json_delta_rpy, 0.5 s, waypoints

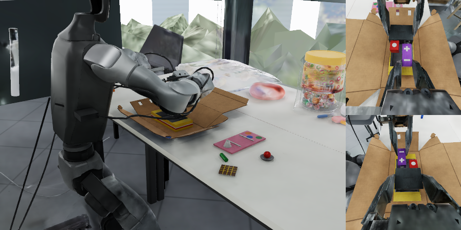R 274 -47 71, -1 79 -61, 100 1 -1, 56. L 259 29 64, 3 -73 -68, -100 -3 -2, 20. Camera -351 -951 479, 52 77 -37, 83 -56 -1

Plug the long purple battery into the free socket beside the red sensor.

{"right": {"position": {"x": 0.1, "y": 0.1, "z": 0.0}, "rotation": {"roll": -0.3, "pitch": 0.1, "yaw": 0.2}, "grip": 0.47}, "left": {"position": {"x": -0.2, "y": -14.4, "z": 0.0}, "rotation": {"roll": -0.1, "pitch": 0.1, "yaw": 0.0}, "grip": 0.06}}
